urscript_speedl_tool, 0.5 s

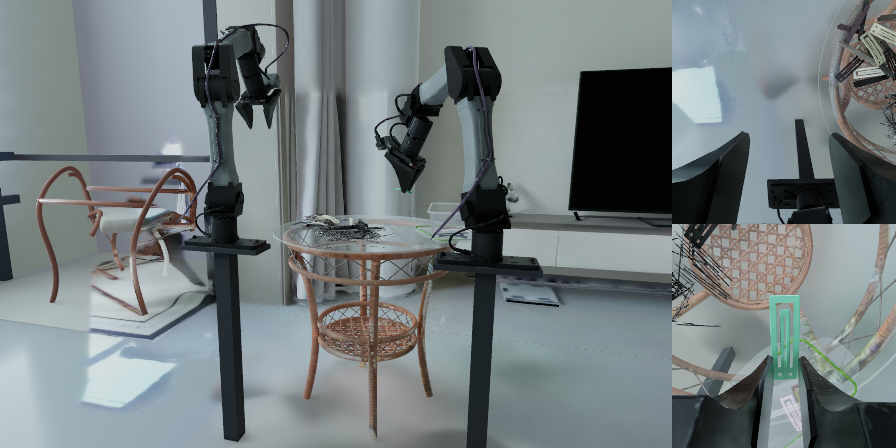R 199 128 1293, -34 89 30, 63 -2 78, 18. L -229 -56 1385, 17 84 51, 94 1 -33, 59. Camera 252, 0 18 98, 100 0 0

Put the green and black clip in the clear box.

speedl(in_tool([-0.104, 0.022, -0.052, 0.12, -0.04, -0.24]), a=5) # right
rq_move(240) # right
speedl(in_tool([0.000, 0.000, 0.000, 0.00, 0.00, 0.00]), a=5) # left
rq_move(78) # left
